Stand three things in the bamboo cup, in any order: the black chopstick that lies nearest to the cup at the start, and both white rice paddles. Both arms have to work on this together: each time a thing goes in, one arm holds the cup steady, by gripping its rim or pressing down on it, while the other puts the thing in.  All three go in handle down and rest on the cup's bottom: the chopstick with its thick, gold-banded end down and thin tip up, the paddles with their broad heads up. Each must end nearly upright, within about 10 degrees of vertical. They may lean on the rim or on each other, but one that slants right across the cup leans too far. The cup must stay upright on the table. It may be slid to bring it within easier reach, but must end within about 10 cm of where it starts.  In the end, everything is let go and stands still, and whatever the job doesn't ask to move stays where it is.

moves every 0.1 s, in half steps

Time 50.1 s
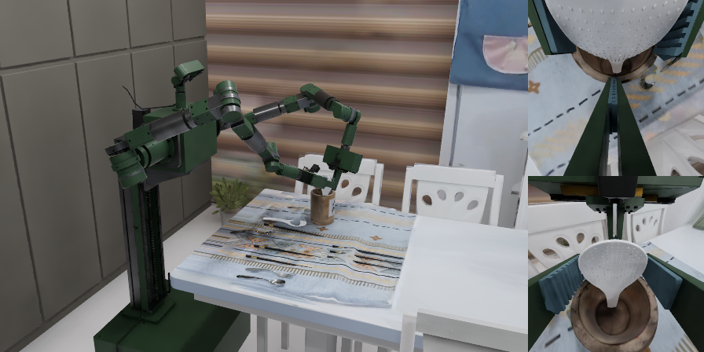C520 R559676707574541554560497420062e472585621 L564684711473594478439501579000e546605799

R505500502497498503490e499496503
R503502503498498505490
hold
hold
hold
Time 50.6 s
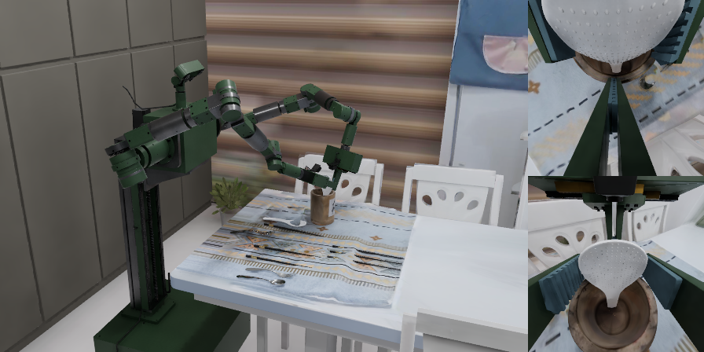C520 R560676708572543554561498421062e472584622 L564684711473594478439501579000e546605799

hold
R503502501498502501490
R503502503
R501502504498502501490
R503504503
R503504503496502501490
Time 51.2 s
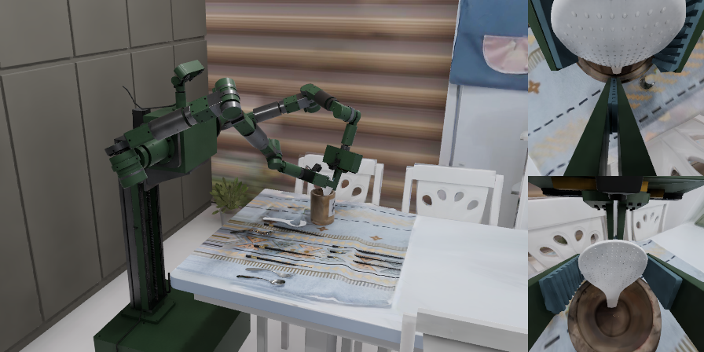C520 R560677708573545552559497419062e472583625 L564684711473594478439501579000e546605799

R503504501
R503504503498502501490e502500510
R503504503498504501490
R503504503496504501490
R501506504
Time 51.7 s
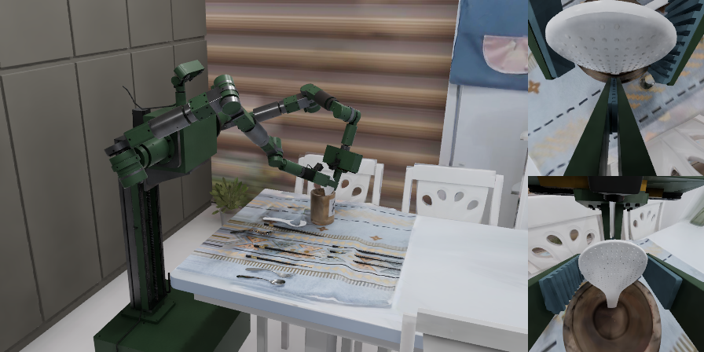C520 R562677709574546549557495418062e471581630 L564684711473594478439501579000e546605799

Re504506494
Re504508488
hold
hold
hold
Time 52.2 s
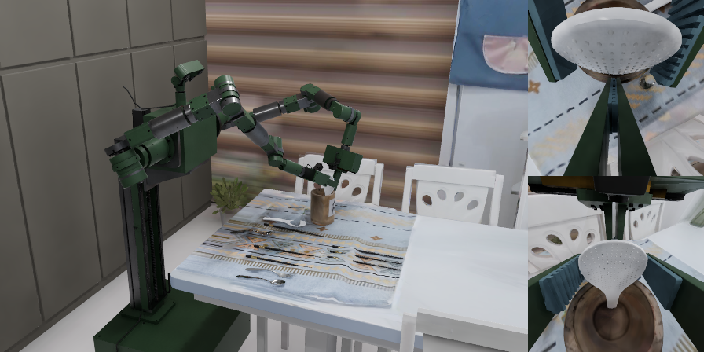C520 R562677709574546548557495418062e471582630 L564684711473594478439501579000e546605799

R500500500500500500518
R500500500500500500518
R500500500500500500509
hold
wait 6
R470476481
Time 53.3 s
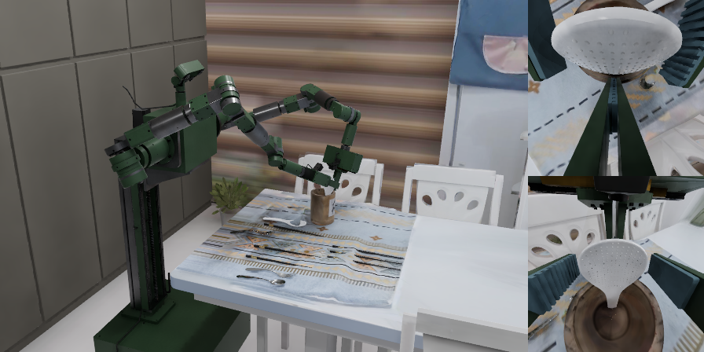C520 R562677709574546548557495418079e471582630 L564684711473594478439501579000e546605799

R439452463500502500500
R444452470498516507500
R456460484497528514500
R461470499497530514500
R468476501497530514500e436444597
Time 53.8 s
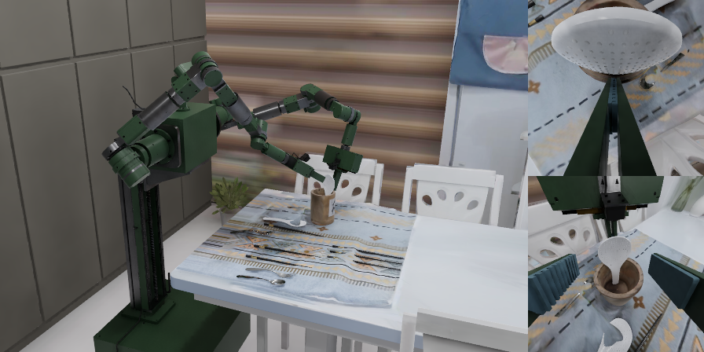C520 R548668703577554535542499409079e456562642 L564684711473594478439501579000e546605799

R469478503497530514500e434456591
R469480503500532513500
R469478503498532511500
R469478503497532510500
R469476503498534507500e484490502
